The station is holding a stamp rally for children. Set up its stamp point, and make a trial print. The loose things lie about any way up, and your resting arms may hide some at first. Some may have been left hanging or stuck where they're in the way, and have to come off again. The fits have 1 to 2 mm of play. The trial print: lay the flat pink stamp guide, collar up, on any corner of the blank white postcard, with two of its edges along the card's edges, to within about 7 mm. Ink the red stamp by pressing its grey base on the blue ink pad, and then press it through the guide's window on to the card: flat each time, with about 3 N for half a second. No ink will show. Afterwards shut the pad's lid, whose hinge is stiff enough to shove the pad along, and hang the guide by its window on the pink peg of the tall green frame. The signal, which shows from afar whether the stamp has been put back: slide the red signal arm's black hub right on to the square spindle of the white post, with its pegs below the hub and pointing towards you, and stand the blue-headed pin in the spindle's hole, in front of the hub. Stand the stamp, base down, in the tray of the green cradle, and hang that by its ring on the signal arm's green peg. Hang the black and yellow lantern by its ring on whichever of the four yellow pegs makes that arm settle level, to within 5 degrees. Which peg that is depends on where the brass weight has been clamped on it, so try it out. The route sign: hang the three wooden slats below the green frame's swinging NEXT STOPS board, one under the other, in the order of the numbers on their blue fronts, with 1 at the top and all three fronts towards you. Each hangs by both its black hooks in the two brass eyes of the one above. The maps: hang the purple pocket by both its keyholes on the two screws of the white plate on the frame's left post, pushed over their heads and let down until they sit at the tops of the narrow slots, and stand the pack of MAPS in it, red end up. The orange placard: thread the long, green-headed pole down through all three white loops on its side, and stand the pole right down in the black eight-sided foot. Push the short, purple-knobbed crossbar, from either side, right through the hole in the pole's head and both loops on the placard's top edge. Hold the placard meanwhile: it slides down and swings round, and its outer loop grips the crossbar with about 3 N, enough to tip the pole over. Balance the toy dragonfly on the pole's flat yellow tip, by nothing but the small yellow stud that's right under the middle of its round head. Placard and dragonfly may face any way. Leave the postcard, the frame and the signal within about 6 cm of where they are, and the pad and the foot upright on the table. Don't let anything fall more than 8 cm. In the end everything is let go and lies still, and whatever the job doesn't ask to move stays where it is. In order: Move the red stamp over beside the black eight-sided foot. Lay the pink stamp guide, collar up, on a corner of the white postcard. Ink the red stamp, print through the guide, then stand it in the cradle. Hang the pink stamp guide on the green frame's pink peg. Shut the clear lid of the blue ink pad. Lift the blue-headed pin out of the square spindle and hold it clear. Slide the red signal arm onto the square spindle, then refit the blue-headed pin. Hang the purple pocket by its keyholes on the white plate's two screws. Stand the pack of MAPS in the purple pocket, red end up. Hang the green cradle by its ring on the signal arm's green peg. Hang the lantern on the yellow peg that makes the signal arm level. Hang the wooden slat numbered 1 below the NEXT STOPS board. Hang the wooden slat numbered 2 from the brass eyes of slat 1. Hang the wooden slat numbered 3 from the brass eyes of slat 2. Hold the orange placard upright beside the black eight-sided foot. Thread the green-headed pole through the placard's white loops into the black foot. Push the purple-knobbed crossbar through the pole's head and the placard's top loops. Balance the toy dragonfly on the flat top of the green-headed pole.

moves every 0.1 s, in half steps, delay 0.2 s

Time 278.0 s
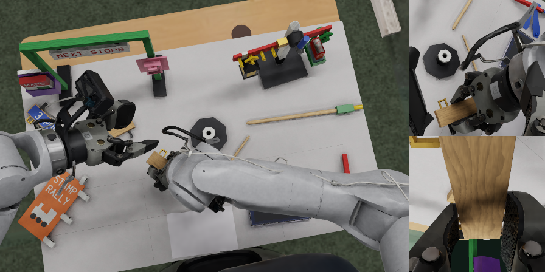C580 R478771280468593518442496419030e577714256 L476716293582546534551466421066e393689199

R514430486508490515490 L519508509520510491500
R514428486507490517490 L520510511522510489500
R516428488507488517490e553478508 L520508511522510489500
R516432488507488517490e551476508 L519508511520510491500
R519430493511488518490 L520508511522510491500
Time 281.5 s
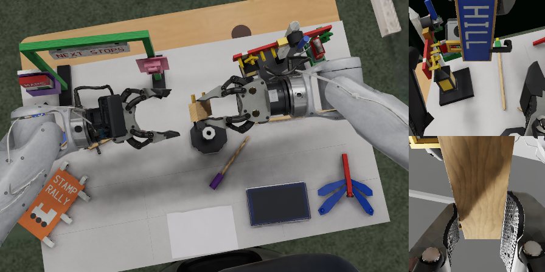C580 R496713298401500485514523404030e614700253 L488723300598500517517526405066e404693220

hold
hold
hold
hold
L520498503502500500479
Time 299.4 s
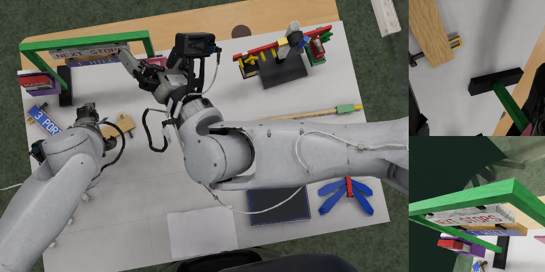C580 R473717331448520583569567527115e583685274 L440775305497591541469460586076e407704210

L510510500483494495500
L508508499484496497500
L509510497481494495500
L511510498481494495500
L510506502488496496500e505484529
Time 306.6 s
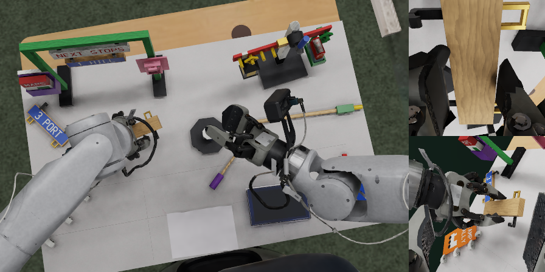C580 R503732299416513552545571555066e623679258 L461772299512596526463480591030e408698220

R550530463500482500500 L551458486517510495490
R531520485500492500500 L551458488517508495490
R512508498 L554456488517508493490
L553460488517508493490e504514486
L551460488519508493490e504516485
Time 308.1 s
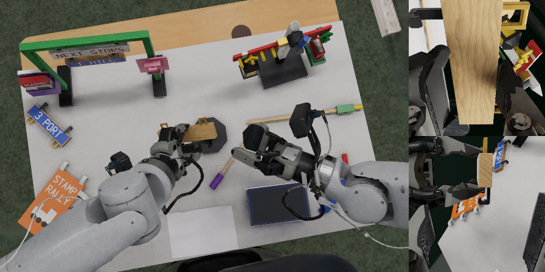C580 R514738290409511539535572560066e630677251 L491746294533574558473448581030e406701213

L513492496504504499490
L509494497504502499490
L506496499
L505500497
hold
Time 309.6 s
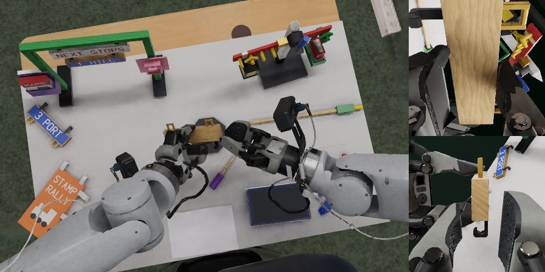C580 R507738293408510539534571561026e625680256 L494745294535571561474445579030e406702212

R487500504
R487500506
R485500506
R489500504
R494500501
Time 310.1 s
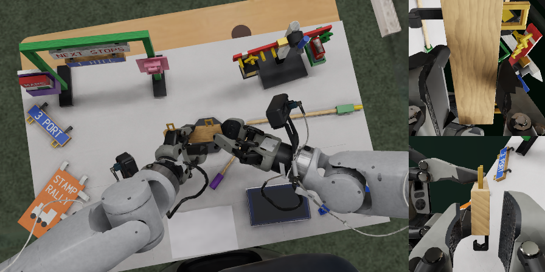C580 R504738294408510539534571561026e623680257 L494745294535571561474445579030e406702212

hold
hold
hold
R500500502500500500474
R500500500500500500474
R500500500500500500486
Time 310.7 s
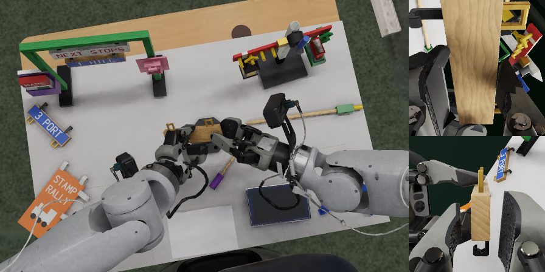C580 R503738294408510539534571562020e622681258 L494745294535571561474445579030e406702212

R500500500500500500489
R500500500500500500489
R500500500500500500489
L500498500500500500514
L500496498500500500513
L497490493500500500511
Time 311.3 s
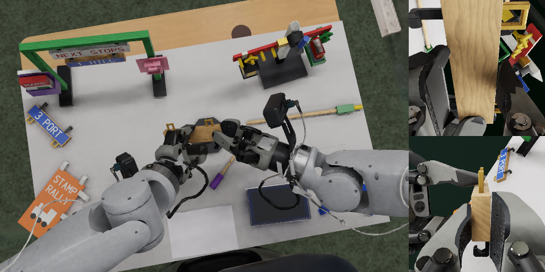C580 R503738294408510539534571562012e622681258 L494745294535571561474445579030e406702212

L494486489
L484478483
L479474476
L476468472
L475464468
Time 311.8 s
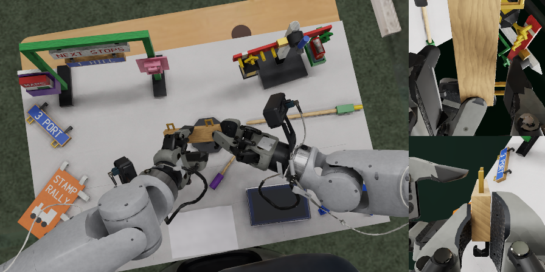C580 R503738294408510539534571562012e622681258 L493741290536571561474445579042e404700210

L483476481
L491492494
L494502499
L494502501
L496502501
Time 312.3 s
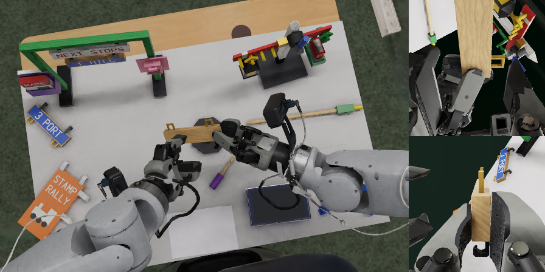C580 R503738294408510539534571562012e622681258 L490735286536571561474445579042e400697207

L496502501
L496500501
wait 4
R519488519492504513490 L500496502514502504524
R538476540486508526490 L499492504529502509524
R536486538491510517490 L503498494519502505515
R533488532487508516490 L503502494519504505500
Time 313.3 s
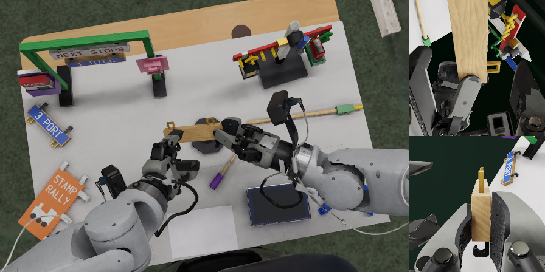C580 R505736296408505539529576558012e623681257 L489734287534566567475438574057e400697206

R535478532478506527490 L499494504531504507500
R539480537474506526490 L500498498533504509500
R534484528472504524490 L502498498533504511500
R527482520472502522490 L502498500533504511500
R523484518471502520490 L500500502533504509500
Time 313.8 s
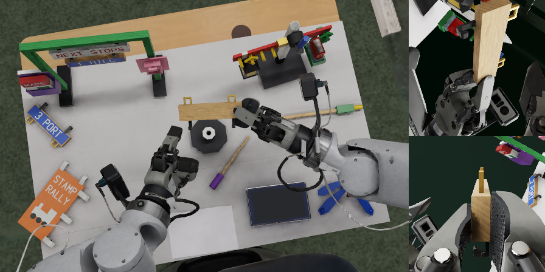C580 R514731305411494545514590541012e625681255 L489731289531548582482418555066e399698202

R518484513469500519490 L497500504533504509500
R513484508469498519490 L497500504533504511500
R508484503467498519490 L499498504533504511500e509516481
R506486501467498517490e515504482 L501496504533504511500e511518483
R501486496467496517490e516508478 L503494505533504507500
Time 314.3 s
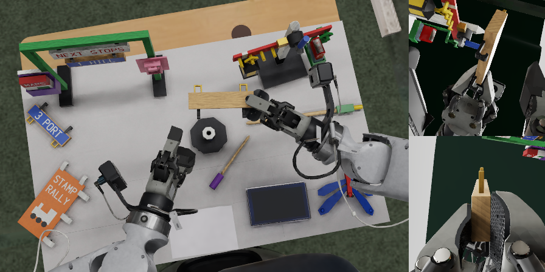C580 R518728308412491547498599515012e627680253 L488729290531524592491405528066e399699199

R501488496465498517490 L505492505533506507500
R495490493465498515490 L507494505533504509500
R491490493465498515490 L507492505535504510500
R485488492465498515490 L507494505535504510500
R483488489465498515490 L505494507535504510500
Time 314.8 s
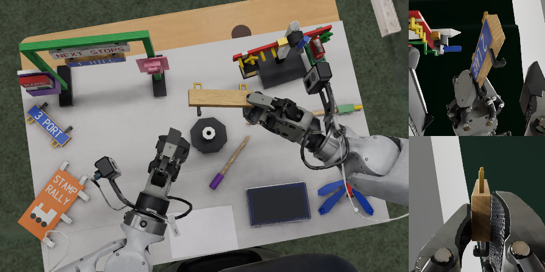C580 R518725308413493548483597483012e630680250 L486726292532497595501400497066e401702197

R480488487465498515490 L507494505535504508500
R478490486465498515490 L505494505533504509500e526528502
R474490484466500513490 L505494507533504509500e528528502
R470492483466502513490e499512496 L503492507535502508500
R466490483466502513490e496516499 L505494507533502507500
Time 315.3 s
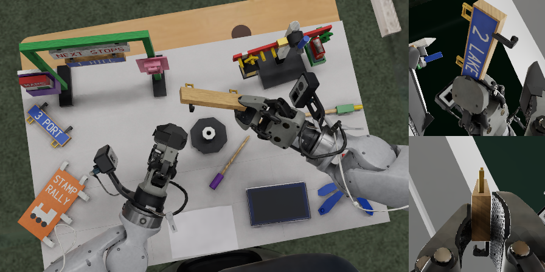C580 R513723305413498549470581450012e630680250 L486723294538467587510408461066e406707199

R468494483470502511490 L507496505529504507500
R474494486478502509490 L505494505521502505500
R478496488483502505490 L505496505510500502500
R481496491487502504490 L508496501
R483496491489502504490 L508496499
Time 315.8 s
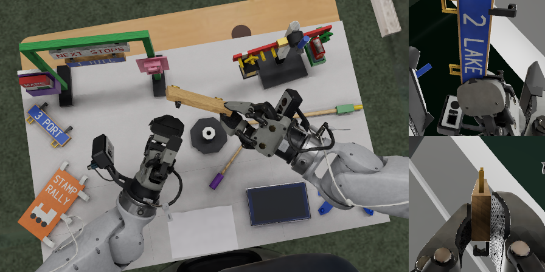C580 R506722302414504552462562432012e629682250 L486722294542450576515422440066e411711202

R483498491489502504490 L508496499
R483498491489502502490 L508496499
R485496492489502502490 L506498501
R489496494491500503490
R492498497
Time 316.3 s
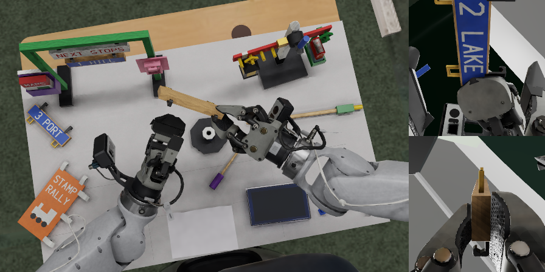C580 R503721301416507553458554427012e627683252 L487721295542449575515422439066e412712202

R496498497
hold
hold
L510488514500500500479
L520476529500500500479
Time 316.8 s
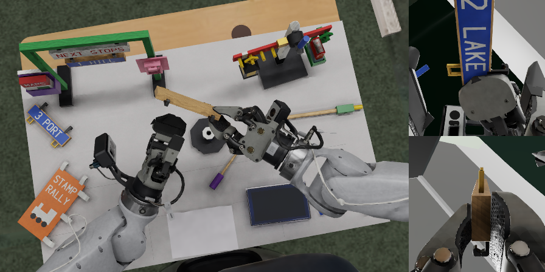C580 R502721300416508553458552425012e627684252 L487721295542449575514422439066e412712202

L521472534500500500486
L518476529
L513482522
L511484520
L510490516
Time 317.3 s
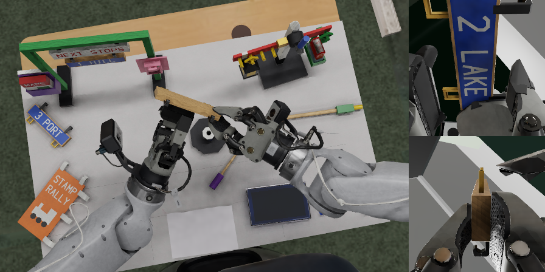C580 R502721300415508553458552425012e627684252 L490717301542450575515422439045e414712206

L508492513
L503496507
hold
hold
hold
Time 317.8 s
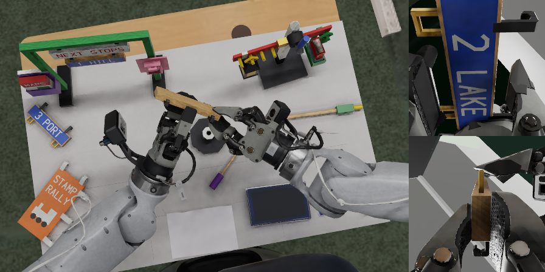C580 R502721300415508553458552425012e627684252 L493714304542449575514422439045e415712208

hold
L500500500500500500466
L500498498500500500466
L500498498500500500478
L500498498500502500480
L500498498500502500480
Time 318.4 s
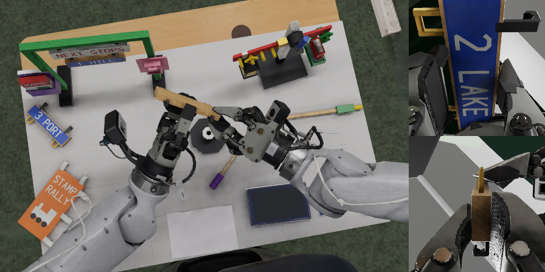C580 R502721300415508553458552425012e627684252 L493714304542450575515422439031e415712208

L500498498502502500480
hold
hold
R500502500500500500514
R500500500500500500512
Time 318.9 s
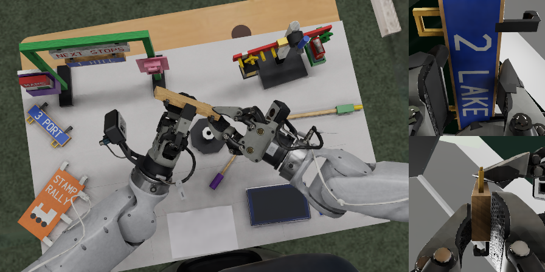C580 R502720300415507553458552425012e627683252 L493714304542449575514422439031e415712208

R509500495500500500510
R516498490 L495504503
R527498484 L496504501
R529498480 L498502502
R523498485
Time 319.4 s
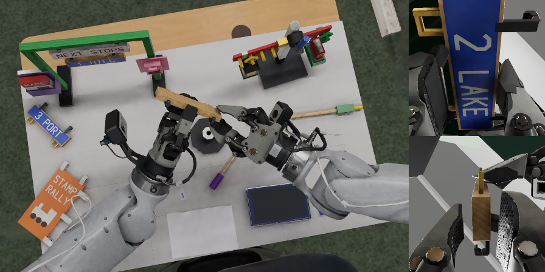C580 R503720299415507553458552425024e628683251 L493714304543449574514422438031e415712209

R518498489
R518496489
R518498489
R516498490
R513498492
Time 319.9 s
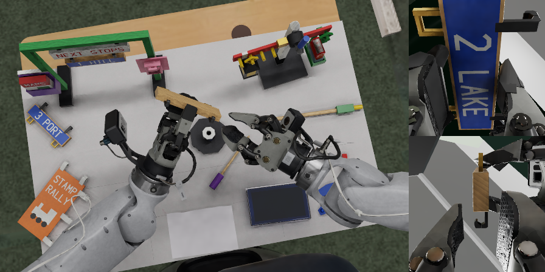C580 R508720296415508553458552425024e632681246 L493714304543449574514422439031e415712209

R511498492
R511498492
R509498493
R507500497
hold
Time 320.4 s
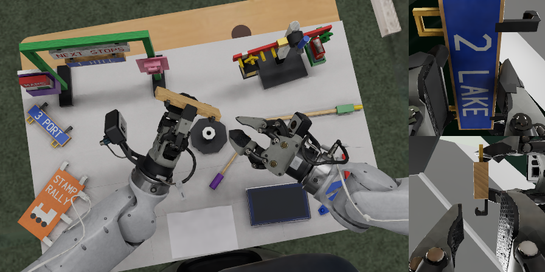C580 R511720294415508553458552425024e635680244 L493714304543449575514422439031e415712209

hold
hold
Re505520479
Re509542459
Re508552449
R502504500e505556444
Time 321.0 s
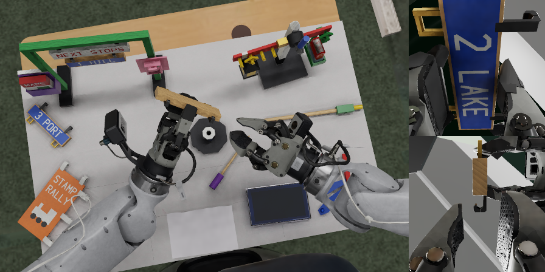C580 R512719293415507552459552425024e635682241 L493714304543449575514422439031e415712209

R503508496e501558439
R503512494e498560433
R505514495e494568424
R509514497499500494500e487574413
R514518500499502494500e483580404
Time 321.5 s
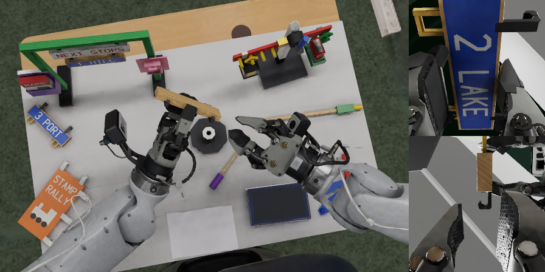C580 R511718294415505553457551425024e636692232 L493714304543449575514422439031e415712209

R518520503499502492500e476582397
R523522506499504492500e475574401
R529526511500506490500
R533530511498508489500
R527528508500504488500e491528444
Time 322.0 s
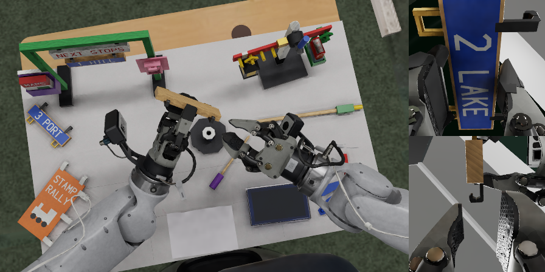C580 R508716292414503550458550424024e633702223 L493714304543449575514422439031e415712209

R523524506500502488500e490528448
R527526510497506491500
R527528506500506490500
R527530506500504488500
R519522505500502490500
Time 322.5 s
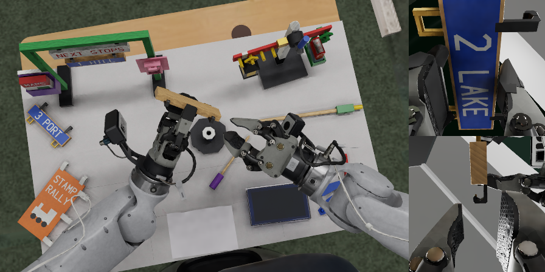C580 R509716293414503551457550425024e631706218 L493714304543449575514422439031e415712208

R513510506501502494500
R508506503
R504504501
hold
hold
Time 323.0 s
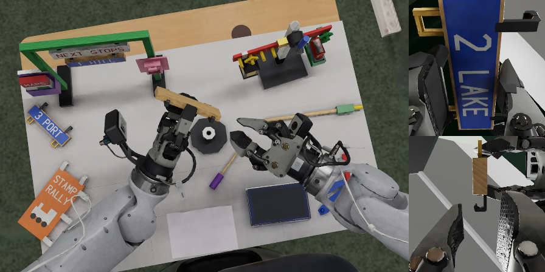C580 R512719293415507552458551425024e631706216 L493714304543449575514422439031e415712208

hold
hold
R500500500500500500540 L485486479492492499490
R500502502500500500540 L470470459486484498490
R500502502500500500540 L468462446486484496490
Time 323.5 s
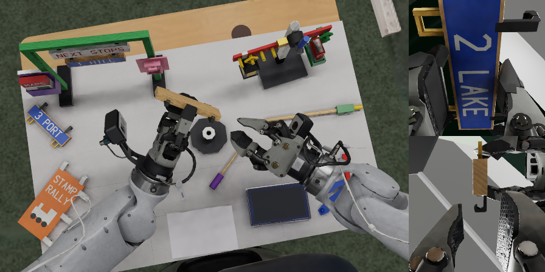C580 R512720293415507552458552425030e631707216 L492714303542450576515422440031e414711207

R482516513504506486540 L457472455483482493490
R461528526508510475540 L443486463479478493490
R463516518505506483531 L457492475485484494490
R460516522504506485516 L459506491487488492490
R453530529507508479505 L446522506483486491490
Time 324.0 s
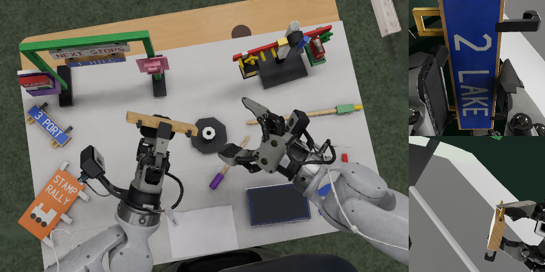C580 R509724296419515556461558428099e628710217 L482708294527461588522413455031e405707196

R447528528507506481500 L444526507483486493490e491494470
R445528528505506481500 L451530515485488494490e500502476
R444530532505508481500 L452542523485488492490
R440532533507506481500 L453546529485488492490
R460518520504502488500 L473526518491492494490
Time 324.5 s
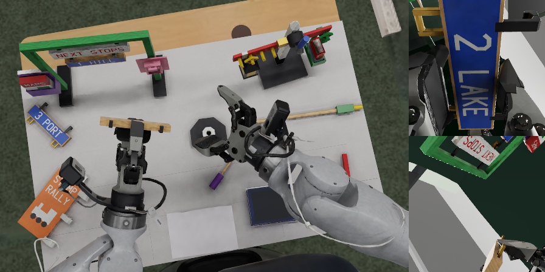C580 R498733304428528563469569435115e614720225 L468715296512474596519406472031e402705190

R461518518504504488500 L480526521495494493490
R453530527505508481500 L475540530491494491490
R439536529505506479500 L472550538489492492490
R458518520504502488500 L486524526495496495490
R463518518504504486500 L490526527497496493490
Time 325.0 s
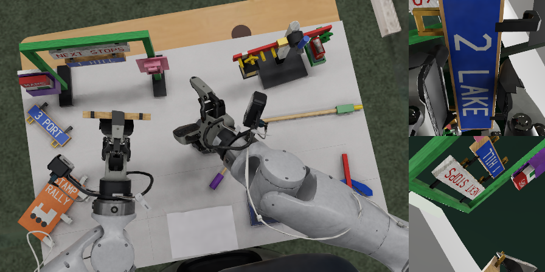C580 R487741311437536569478577440115e599725232 L458726302503483599516403483031e403706191

R459528526505508481500 L482540536493494491490
R445532526505506479500 L477552543491494491490
R463516516504502486500 L490526527497498493490
R468512513504504486500 L494528527497498495490e523520506
R469520519507508481500 L490540539495496493490e532526513
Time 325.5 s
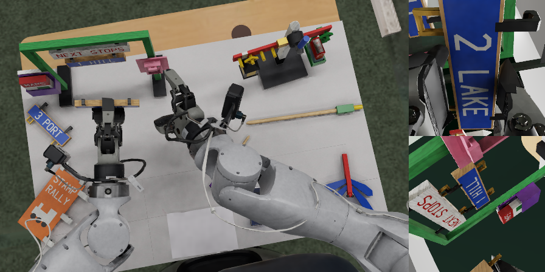C580 R478747317447542573486582444115e585726238 L453736309498490599512401490031e406709194

R459524518505506479500 L481552544493492491490
R472514512504502486500 L494530527497496493490
R485500504 L496528528497498493490
L492542539495498493490
L489546543495496493490
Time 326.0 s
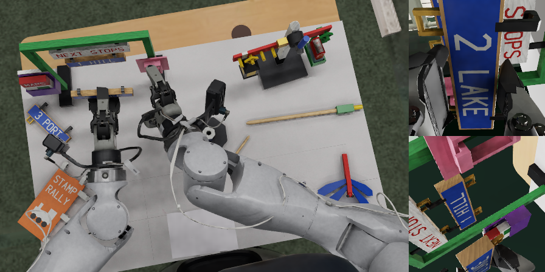C580 R471752321456546578496585448115e573724242 L448746317494495600508400495031e412713198

L497526530499496496490
L500522524499498496490
L502524525499500494490
L500522524499498496490
L503516521
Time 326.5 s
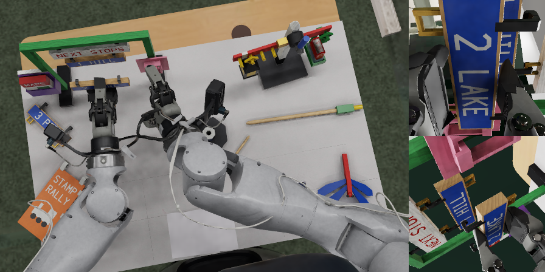C580 R471752321456545578496585448115e573724242 L444756325491499600504400499031e418716203

L505512517499500496490
L506510513
L508506511e520510503
L508506511501500496490e522510503
L506510511
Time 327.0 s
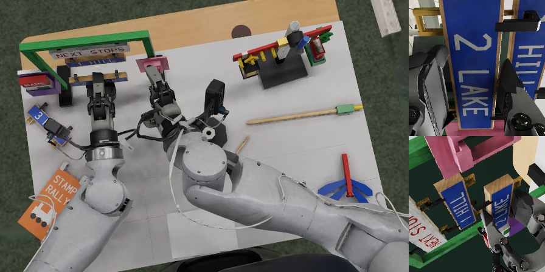C580 R471752321456545578496585448115e573724242 L443760329490501600503400501031e421717206

L507510509
L509504509501500496490
L511500506
L512496504
L512496502
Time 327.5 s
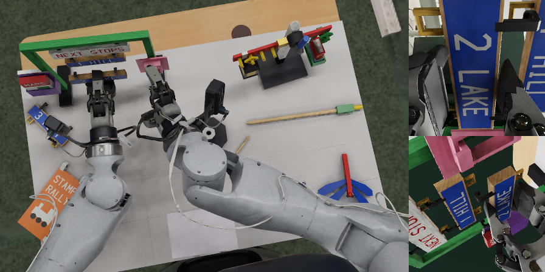C580 R471752321456545578496585448115e573724242 L442763330489502599502400502031e424718207

L512496502
L512496502
L508496501
L506498501
hold
hold
